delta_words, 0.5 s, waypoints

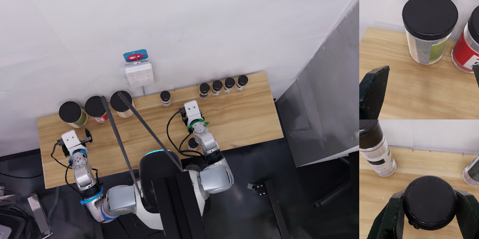R 31 1415 372, -27 63 73, 94 1 34, 41. L -395 1353 255, -32 57 76, 92 0 39, 79. Camera 1507, 0 97 23, 100 0 0

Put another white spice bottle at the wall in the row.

R left 1 up 24 away 2 tipaway 0 close 41 L right 0 tipaway 0 open 1
